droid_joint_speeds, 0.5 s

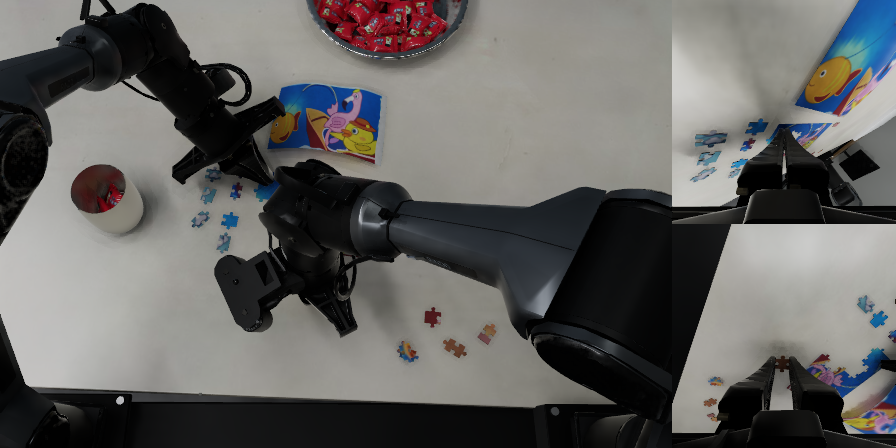R joints 59 115 -71 3 50 -62, 178 23 40, -1 -1 -100, 88 48 -1, 18. L joints -10 122 -78 -36 64 -11, 329 97 17, -22 -55 -80, 36 -81 46, 0. Camera -1 -4 704, 36 1 -93, 2 -100 0

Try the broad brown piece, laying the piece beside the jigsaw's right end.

[-0.08, 0.40, -0.61, -0.02, 0.22, 0.79, 1.00, 0.00, 0.00, 0.00, 0.00, 0.00, 0.00, 1.00]
